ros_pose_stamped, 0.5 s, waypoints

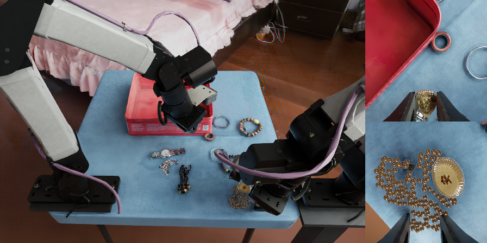R -14 -114 14, 11 18 -98, 84 -55 -1, 29. L 166 45 72, 24 -24 -94, -70 -71 0, 19. Camera -314 47 557, 72 3 -70, 2 -100 -1
right_pose: {position: {x: -0.0145, y: -0.1141, z: 0.0140}, orientation: {x: -0.875, y: -0.472, z: -0.094, w: 0.054}}
right_gripper: {position: 0.0287}
left_pose: {position: {x: 0.1658, y: 0.0448, z: 0.0725}, orientation: {x: 0.912, y: -0.373, z: 0.158, w: 0.065}}
left_gripper: {position: 0.0193}

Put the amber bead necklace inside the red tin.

right_pose: {position: {x: -0.0124, y: -0.1207, z: 0.0542}, orientation: {x: -0.877, y: -0.470, z: -0.090, w: 0.044}}
right_gripper: {position: 0.0053}
left_pose: {position: {x: 0.2072, y: 0.1055, z: 0.1180}, orientation: {x: 0.916, y: -0.363, z: 0.158, w: 0.062}}
left_gripper: {position: 0.0058}
